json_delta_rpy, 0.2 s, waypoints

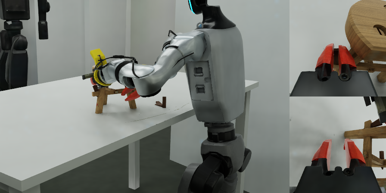R 224 138 68, 55 66 -52, 78 -17 61, 18. L 331 177 110, 85 -41 -34, -38 -91 16, 6. Camera -548 1095 352, 57 -79 -23, -81 -59 1

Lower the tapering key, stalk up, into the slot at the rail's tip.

{"right": {"position": {"x": 0.1, "y": 0.0, "z": 0.0}, "rotation": {"roll": 0.0, "pitch": 0.1, "yaw": -0.1}, "grip": 0.23}, "left": {"position": {"x": 0.2, "y": -0.1, "z": 0.1}, "rotation": {"roll": 0.1, "pitch": 0.0, "yaw": 0.0}, "grip": 0.21}}
